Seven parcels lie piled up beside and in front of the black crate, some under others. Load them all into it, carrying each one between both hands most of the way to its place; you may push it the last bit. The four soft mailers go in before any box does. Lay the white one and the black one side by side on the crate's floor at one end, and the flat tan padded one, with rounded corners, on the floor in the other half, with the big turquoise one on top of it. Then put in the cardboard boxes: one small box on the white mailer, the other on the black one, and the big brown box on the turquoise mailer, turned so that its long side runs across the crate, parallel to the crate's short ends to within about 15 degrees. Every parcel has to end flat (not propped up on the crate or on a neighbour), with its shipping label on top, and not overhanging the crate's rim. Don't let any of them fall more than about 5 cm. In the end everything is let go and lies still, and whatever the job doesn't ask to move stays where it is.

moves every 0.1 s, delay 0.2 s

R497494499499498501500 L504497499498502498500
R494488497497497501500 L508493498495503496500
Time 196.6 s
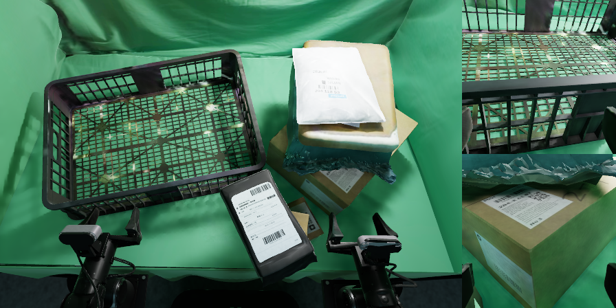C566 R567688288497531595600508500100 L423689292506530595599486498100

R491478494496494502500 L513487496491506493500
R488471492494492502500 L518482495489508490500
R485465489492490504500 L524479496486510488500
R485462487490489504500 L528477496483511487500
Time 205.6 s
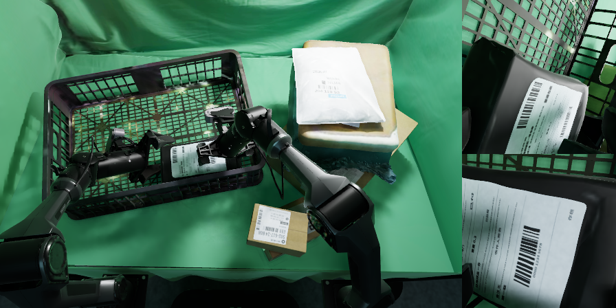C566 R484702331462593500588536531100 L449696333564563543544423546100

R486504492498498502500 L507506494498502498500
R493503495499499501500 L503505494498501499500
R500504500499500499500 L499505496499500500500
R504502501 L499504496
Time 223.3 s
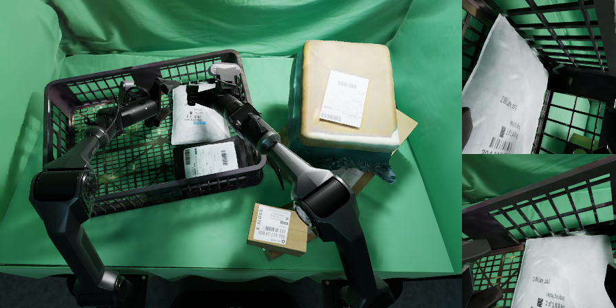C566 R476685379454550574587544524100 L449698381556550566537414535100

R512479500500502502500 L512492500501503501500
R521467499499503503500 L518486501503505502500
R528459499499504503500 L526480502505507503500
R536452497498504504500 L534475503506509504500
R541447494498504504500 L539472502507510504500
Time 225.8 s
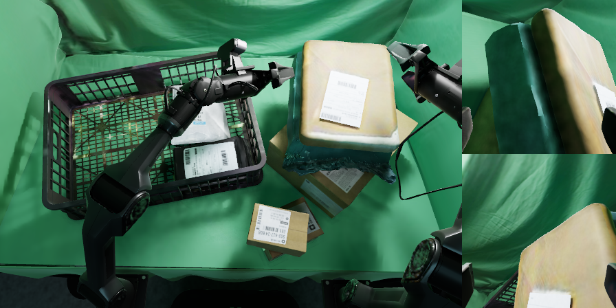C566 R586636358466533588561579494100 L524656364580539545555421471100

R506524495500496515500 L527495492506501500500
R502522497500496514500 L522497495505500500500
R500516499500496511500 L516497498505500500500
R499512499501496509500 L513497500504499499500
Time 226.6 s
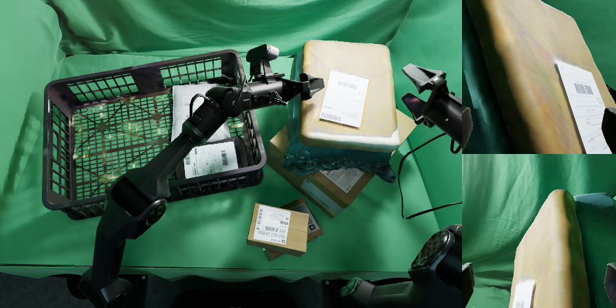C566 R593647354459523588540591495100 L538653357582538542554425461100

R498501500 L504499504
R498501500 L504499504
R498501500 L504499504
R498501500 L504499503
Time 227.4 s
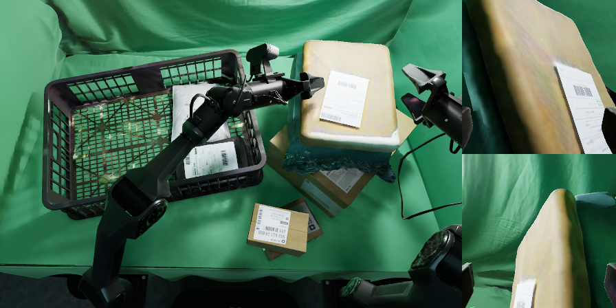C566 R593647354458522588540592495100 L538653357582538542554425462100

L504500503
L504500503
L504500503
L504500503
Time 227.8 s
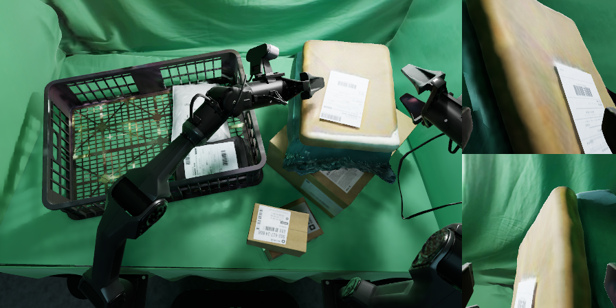C566 R592647354457522588539592496100 L538653357582538543554425462100

R497500498 L502492500503504496500
R494499496500499499500 L499483497502509493500
R490499498 L505486497502508494500
R487497499501500498500 L511495497500505497500
R481495500502499498500 L517502496
R478494501 L521505491498503500500
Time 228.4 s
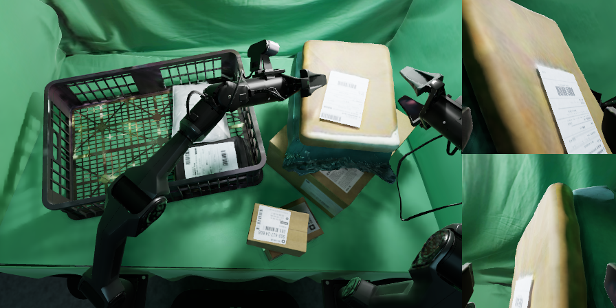C566 R592649354457522587538592495100 L539649357587532538547423457100

R478493500502497500500 L521503485498504500500
R479492499502496500500 L519501482498505499500
R480489498502495500500 L516496481499505498500
R477486498503494501500 L516491479499505498500
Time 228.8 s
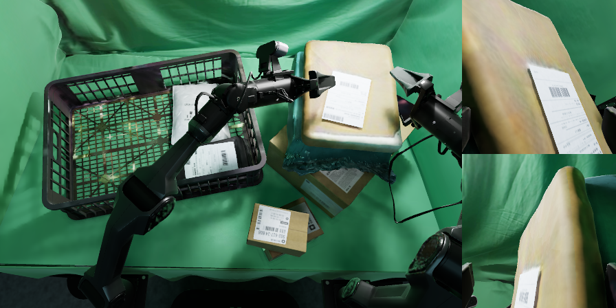C566 R587649354456522587538592496100 L543649356588531537546422456100

R475481497503495500500 L514486479500505498500
R473475497503495499500 L512482479501506499500
R462471497503493498500 L501480479501505500500
R451469496503491497500 L490481480501505502500
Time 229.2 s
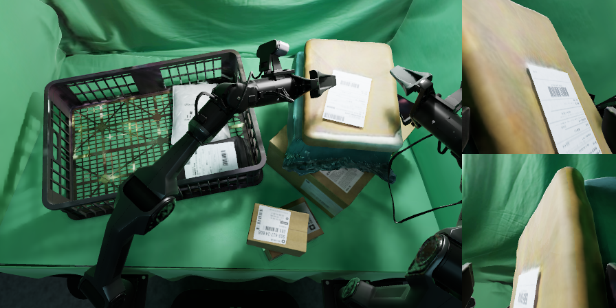C566 R587648354457522588540592497100 L543648356588531537546423455100

R433472495502487496500 L474485483501503503500
R421473495502483496500 L463488485502502504500
R413478494502481497500 L455491487502501503500
R411481493502480497500 L451493488502500503500
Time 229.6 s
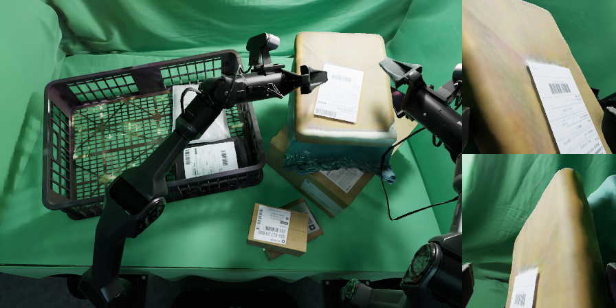C566 R577642355456523587545589499100 L535643355586533538549426454100

R410484492502481498500 L450495489502499502500
R410484491502481498500 L450496490501498502500
R410487491502481498500 L450499490501498503500
R410491490501481498500 L451501490500498503500
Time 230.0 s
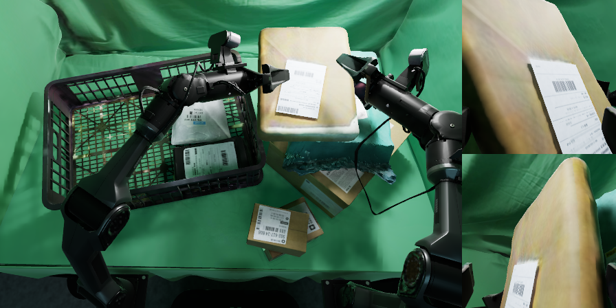C566 R555639357445525579550586507100 L514642356582537543555430454100

R412497491500482498500 L452505488499499503500
R413502491499483498500 L453507487498499503500
R414506489499484498500 L454511487498499502500
R415509488500484498500 L455513487498499502500
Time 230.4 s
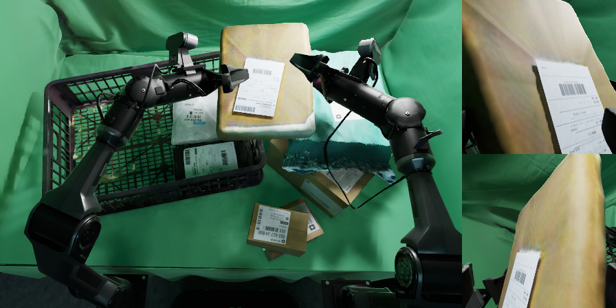C566 R531639358435527571553583516100 L492644358576541551563434459100

R417512487500485498500 L456516486498499502500
R418513487500485498500 L457517486498499502500
R419515485501485498500 L459520486498500502500
R420517484502486498500 L460522486498500501500
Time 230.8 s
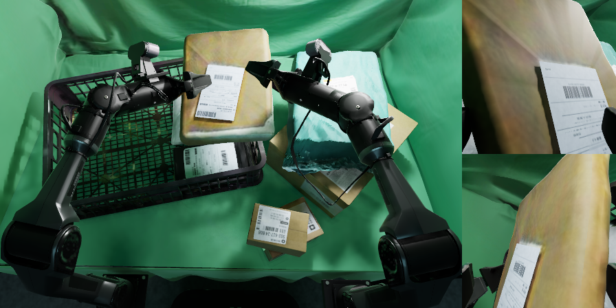C566 R509645359428531563554581522100 L470650358569546556570438466100

R421519483502486497500 L462525485498500501500
R421520482502487498500 L463526485498499501500
R423520481502487498500 L464527485498499500500
R424522480503487498500 L466528486498500500500
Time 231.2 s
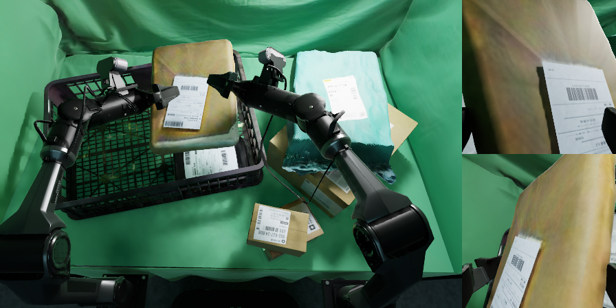C566 R488654359424534555555579528100 L450660357561551561576441473100

R425523478503488498500 L467530486498500500500
R425524477503488498500 L469531486498500500500
R426525476503489498500 L470535486497500499500
R428527474503489497500 L471538487497500499500
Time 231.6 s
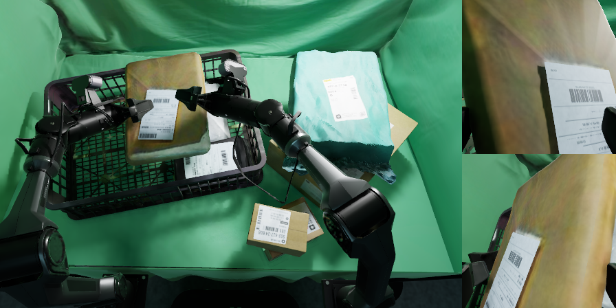C566 R468666358421537548556576534100 L432671354553555565581445481100

R430528472503489497500 L474541488496500498500
R431529471503489498500 L476542488496500498500
R437527471503490499500 L481541490496501498500
R441526471503491499500 L485540492496501498500
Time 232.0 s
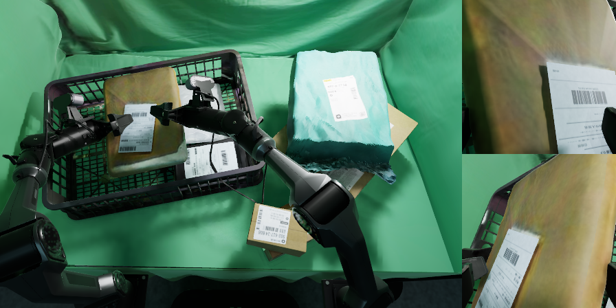C566 R450680357420541543557572540100 L415685351545560567585448490100

R449522471503492499500 L493537493497502497500
R455519471503492499500 L498535494497503497500
R462514473502493499500 L506530496497505496500
R467511474502494500500 L511526497498506496500
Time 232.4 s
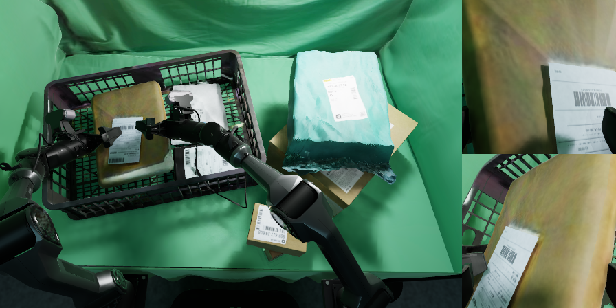C566 R438694355419543541559568544100 L404698349539565566587451497100

R472508474501494501500 L516520498499506496500
R475504475502494501500 L519515498499506496500
R482503481501496501500 L516511498499505496500
R488504487500498500500 L512509497498503495500
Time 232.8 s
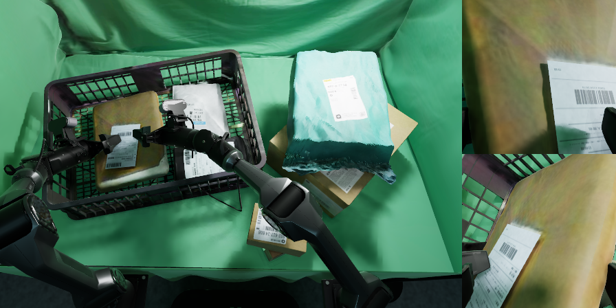C566 R434702354420545540560566546100 L400707348537567564588453499100

R494500496501500500500 L506507497498501496500
R501497504501502500500 L500505497499499497500
R500494503 L496502496
R499492501 L492501495
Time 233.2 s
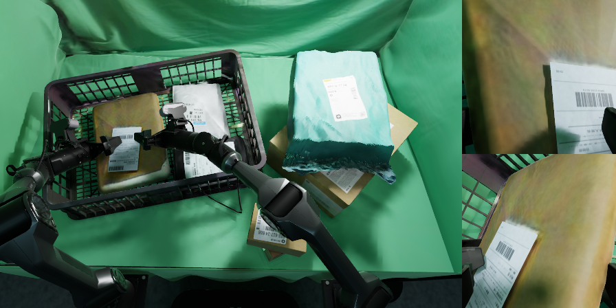C566 R434706354421547539561565545100 L400710348537568563588453499100

R497491499 L494490496502500499500
R497491499 L498480497505501501500
R496491498 L501462499509501504500
R496491498 L503448499512502506500
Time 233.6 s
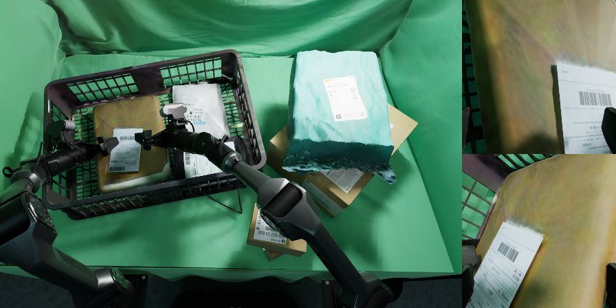C566 R434707354421547539561565545100 L398709348536568564588453500100

R493491495502499501500 L503444498513502507500
R491492493502498501500 L504446497513502507500
R489492491503498501500 L503455497511501506500
R487492488503497501500 L502463497509501505500
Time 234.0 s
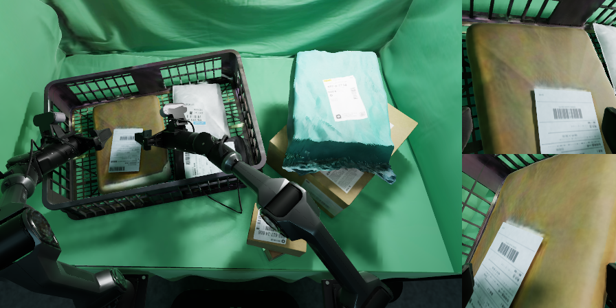C566 R434707354421547539561566545100 L397693348531561573592461494100

R486492488502497501500 L502475498506501503500
R488492490502498501500 L502483499504501502500
R494485496502499502500 L502489499
R499479501503500502500 L501493499
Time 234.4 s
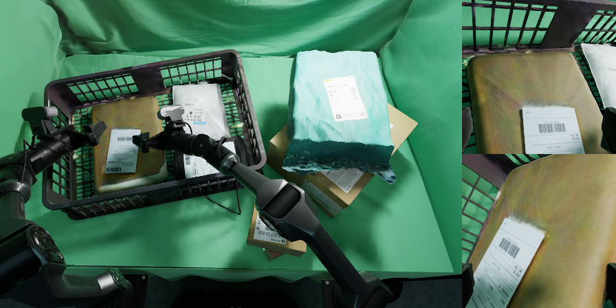C566 R432707352420547538560565546100 L398682348528556578594467490100

R501463503505501504500 L501495499
R501447502506501505500 L501496499
R501452502506501505500 L501496499
R500466502504501504500 L501496499
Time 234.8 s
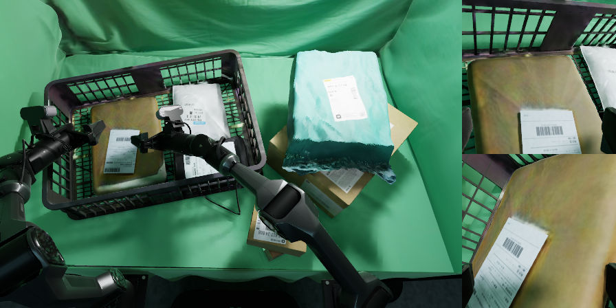C566 R432704352419545538559566547100 L398681348527556578594468490100

R500481501504500502500 L501496499
R500488501 L501496499
R500489501 L501496499
R500489502 L501497500
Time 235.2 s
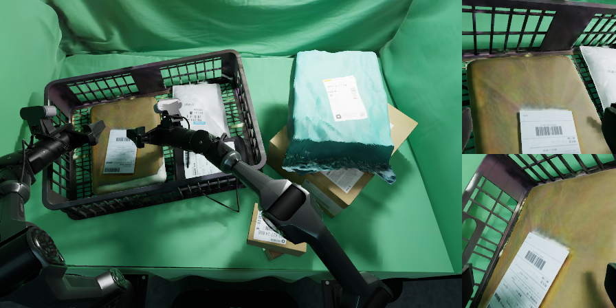C566 R432696352418542539557566549100 L398681348528556578594468490100

R501489502
R501489502
R500489501
R501488502
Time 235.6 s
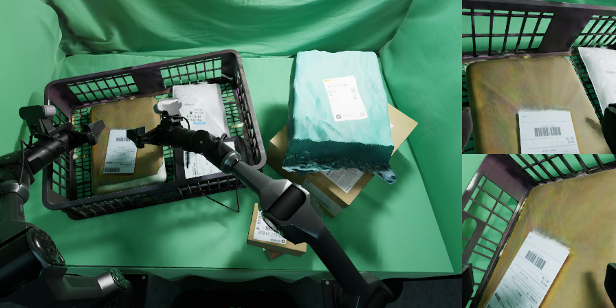C566 R431696352418542539557566549100 L398680348528555579594468489100

R500488502
R500488502
R500488502
R508482505 L506500502499501498500
R516476509501502501500 L512499505499502497500
R529468513 L520499508498503495500
R537463516501503500500 L528500510497504493500
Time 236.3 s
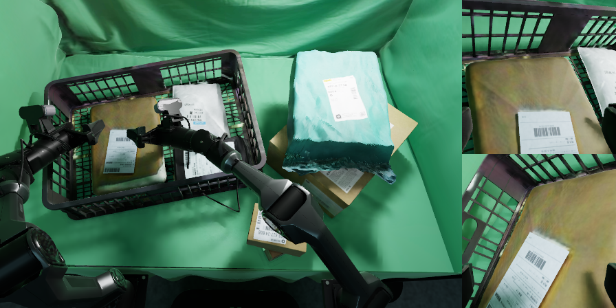C566 R432695352418542539557566549100 L398680348529555578594467489100

R547457518502504500500 L535500513495505491500
R554454519502504500500 L539501514494506490500
R560452518502504500500 L542502515493506490500
R564452516502505500500 L544503515493506489500
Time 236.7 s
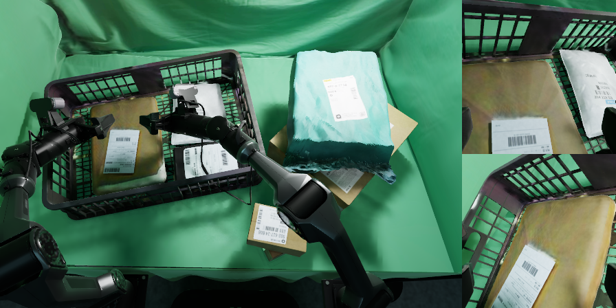C566 R445685357419542542559566547100 L407678351536555576591461486100

R566453514502505501500 L545503515492506489500
R566454511502506501500 L545502514492505489500
R567456509503506501500 L546502513492505490500
R568457507503506501500 L546501513492505490500
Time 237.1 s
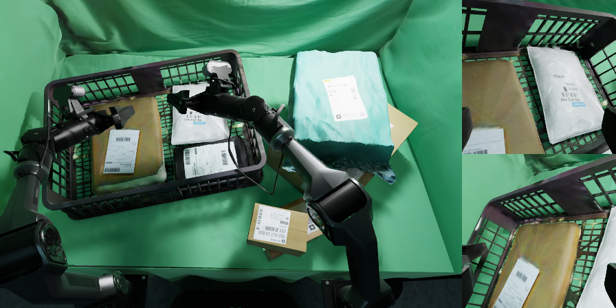C566 R467670363422541547561567543100 L421676356547555569585450482100

R570460505503507500500 L547501513492505490500
R571462504503507500500 L548501512491505490500
R573466502503508500500 L549501511491505490500
R574470500503509501500 L550501511491505490500
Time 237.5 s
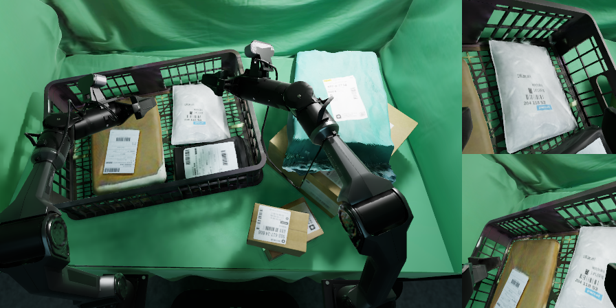C566 R490656366425539554563567540100 L436675360556554562578440482100

R575475498502510500500 L551500510491504491500
R575477497502510500500 L552500510491504491500
R575481495502510501500 L553499509491504491500
R576484494502511501500 L553499509491504491500
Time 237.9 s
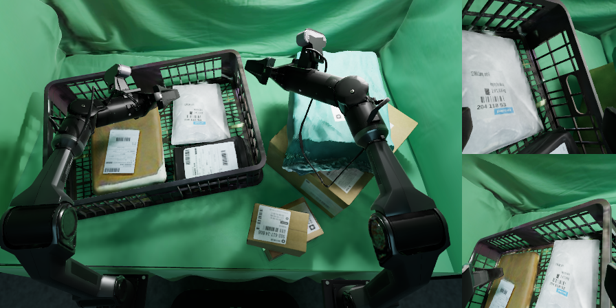C566 R516648367432538562567567533100 L453673363565553554570430484100

R577488493501512501500 L554499508491504491500
R576490493501512501500 L555499507490504491500
R576493491502513501500 L557500506490504491500
R576495490502513501500 L558499505490504490500
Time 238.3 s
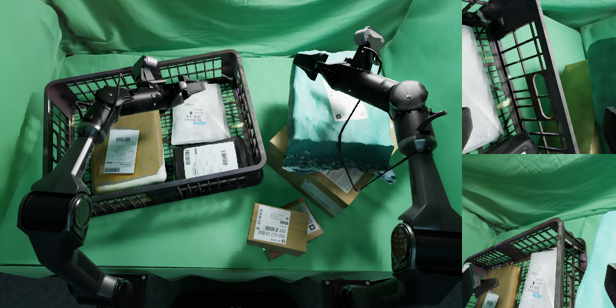C566 R543643365440537571570567524100 L470671366573550546562422487100

R575500489502513501500 L562499504490504490500
R575504488501513502500 L565499503490504490500
R565515487499511505500 L569498502489503489500
R556524487497510507500 L571499500488503489500
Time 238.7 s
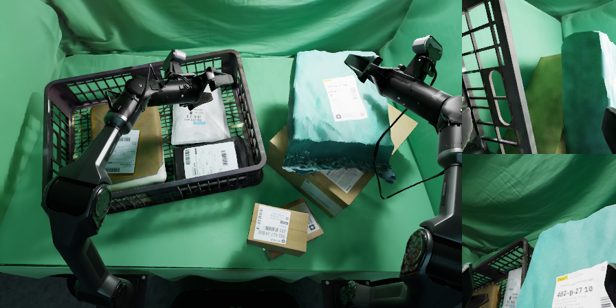C566 R571644362453536581572568512100 L490669368580546538552415493100

R538534490495506511500 L566501499489503489500
R525541494494503514500 L562502498490502490500
R513542497494501515500 L550504498491501492500
R506538498494500515500 L543503498492501493500
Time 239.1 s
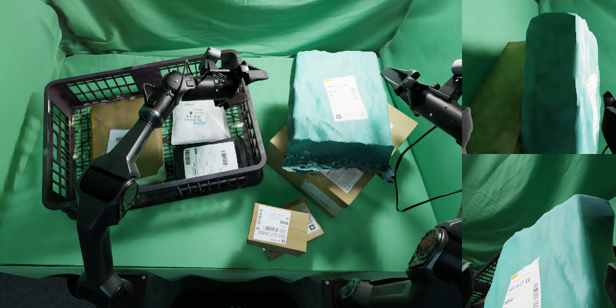C566 R589652357459535584566575501100 L512667367587540529542409501100

R502529499496500513500 L532503499494500495500
R500523499497500512500 L526504500496499496500
R500517500498500510500 L519505499497499497500
R499514500498500508500 L516505500498499498500
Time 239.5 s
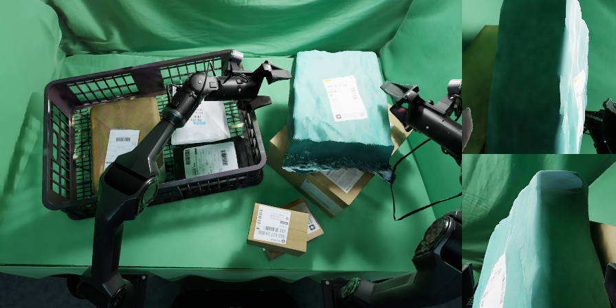C566 R591665356454534582553584495100 L525667365590536524535407508100

R499508500499500505500 L510504502
R499504500 L507503503
L504504504
L504504503
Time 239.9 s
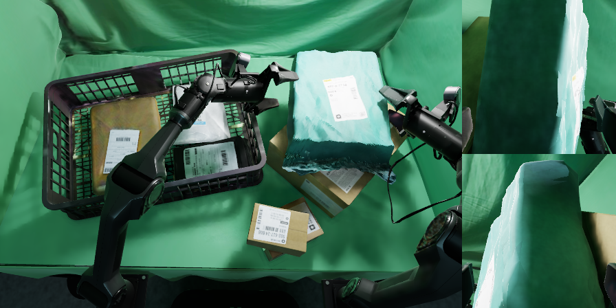C566 R591669356452532582546588493100 L529667364591535523533406510100

L504505503
L503505503
L503505503
L503505503
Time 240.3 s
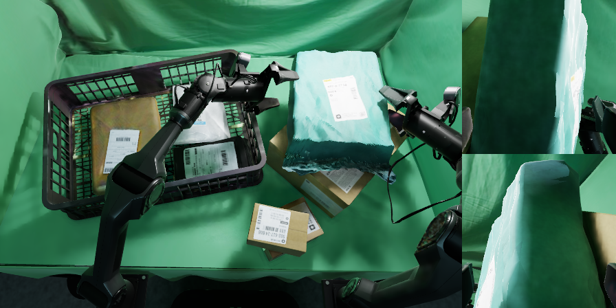C566 R591669356452531582546589493100 L529667364591535523533406510100

L503505503
L504505503
L503504502
L503503501
L501501501
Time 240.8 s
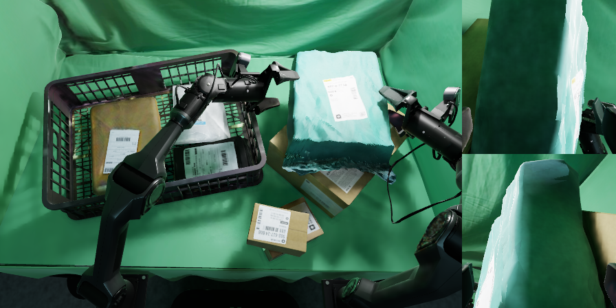C566 R591669356452531582546589493100 L530668365591535524533406510100

hold
L501501501
L501501501
hold
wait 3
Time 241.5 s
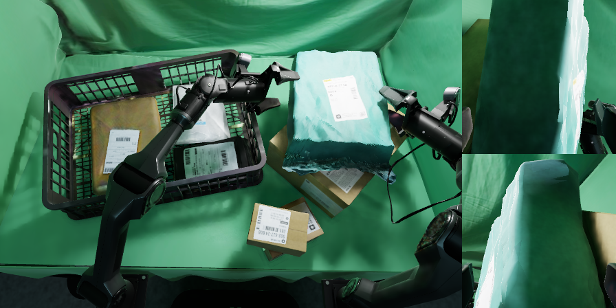C566 R591669356452531582546589493100 L530668365591535524533406511100

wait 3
R493500500 L508500499
R485500500 L516499497
R475499500500498500500 L524499491499502499500
R469495501501496500500 L528498485498504498500
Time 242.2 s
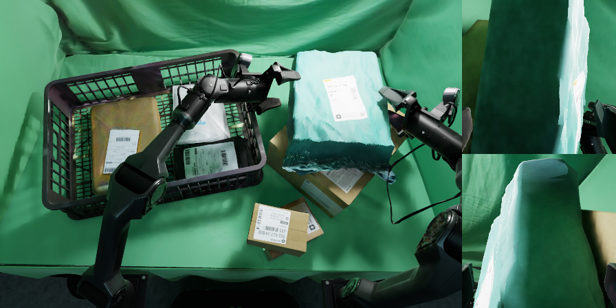C566 R590670356451531582545589492100 L531668365591535525533406510100

R464490499502493501500 L531494476498506497500
R461488497502491502500 L532491468498507497500
R455479496504488504500 L534475460499509494500
R451471495506485505500 L537461454500510491500
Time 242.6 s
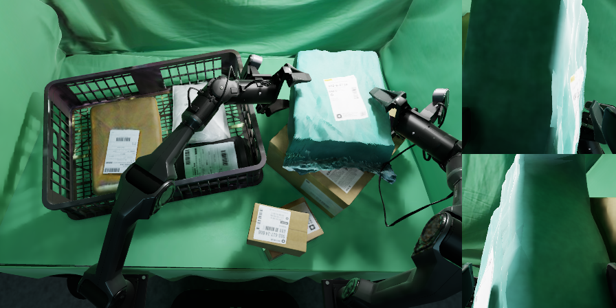C566 R586670356451532581545589492100 L537668364591534524533406510100

R450466494506485505500 L534457455500510492500
R449461493506486505500 L532455456500509493500
R437457493505484506500 L521452457499508495500
R427455492504482507500 L510453459497507496500
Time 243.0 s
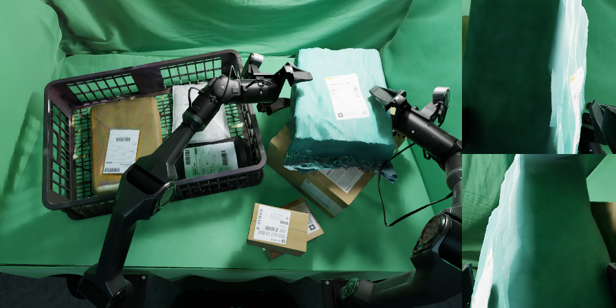C566 R586668356453531582547588493100 L537666364591534525533406507100

R410455491503479509500 L493455461496505498500
R398456489502476509500 L481459464495503499500
R389459488501474509500 L472466466494501499500
R385461485501473508500 L468472469494500499500
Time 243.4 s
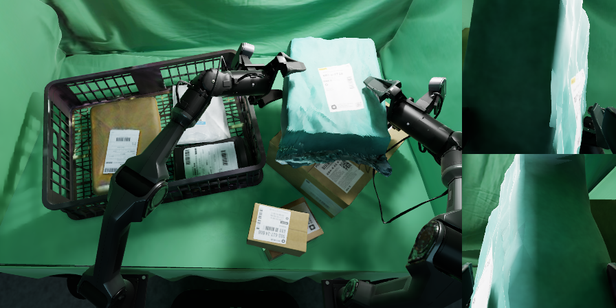C566 R577661358451529582545589495100 L529657365588536530536407507100

R384462482500473508500 L466477471494499499500
R383462479500473509500 L465479474494498499500
R383462476499473510500 L464482475494497498500
R383464474498474510500 L463485477494497498500
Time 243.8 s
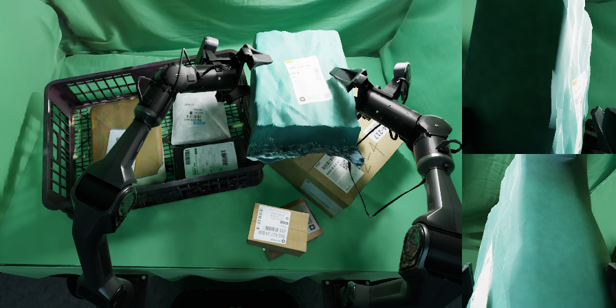C566 R556657362442530576544590498100 L508652365583542537540409514100

R383467472497474510500 L462489478493496498500
R383469470496475511500 L462492480493496498500
R383472468495476511500 L463495480492495498500
R384473466495476511500 L463497481492495497500
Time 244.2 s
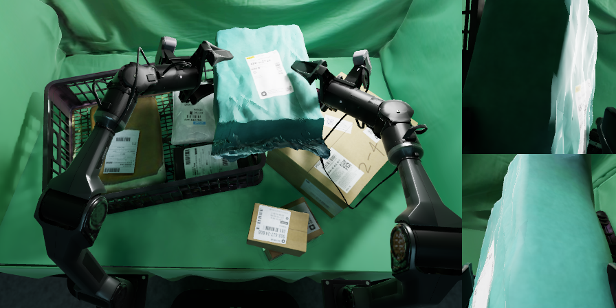C566 R533654364434531568543590501100 L485650365575547546541412522100

R385476464494477510500 L464500481492495496500
R386477462494478510500 L465502481492494495500
R388481460494479509500 L467505481492494495500
R389483458495480509500 L468508482492494494500
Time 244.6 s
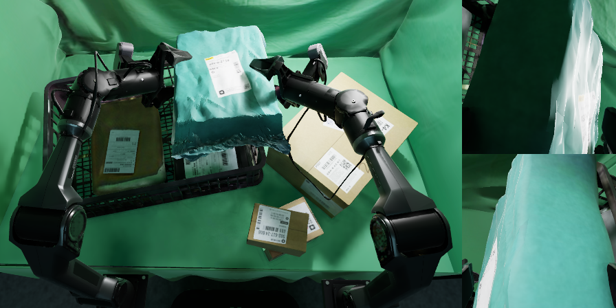C566 R510655366427532561541591501100 L462652366565552556541415532100

R391486456495481509500 L470512482492495493500
R392489454495482509500 L472515483492495493500
R395491453496483509500 L475518484493495492500
R397493453497484508500 L478519486494495492500
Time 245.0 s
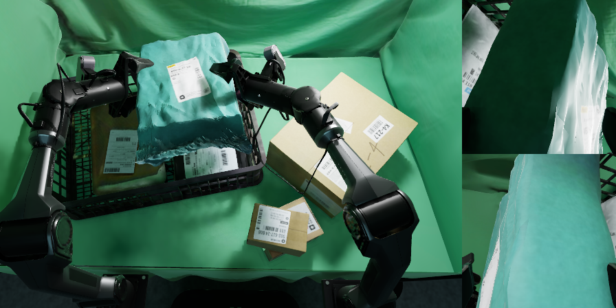C566 R487659366423534554541591501100 L438658365553558562538418543100

R399492454499485508500 L481519490496495491500
R400491455500486508500 L483518495497495491500
R401491455501487508500 L486519499498495491500
R403492455501487508500 L488522503498495491500
